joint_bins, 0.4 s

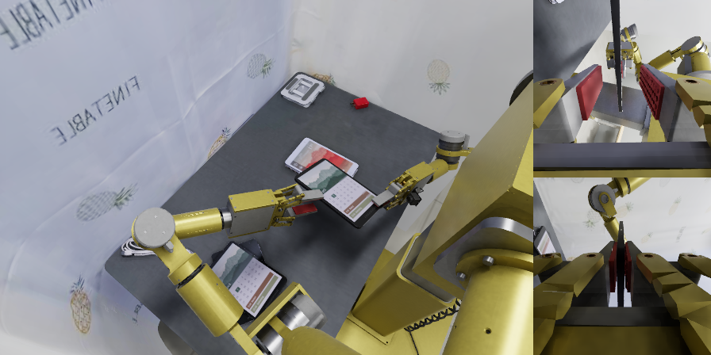R joints -136 98 -110 118 98 -65 -23, 189 -14 185, 32 90 30, -4 -31 95, 7. L joints -118 -97 99 -89 -84 119 -31, 309 95 228, -55 -79 -27, -5 -30 95, 38. Camera 187 444 876, 32 -44 -84, -82 -58 0

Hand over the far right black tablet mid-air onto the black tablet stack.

128 128 128 128 128 128 128 0 133 130 135 122 128 120 126 109
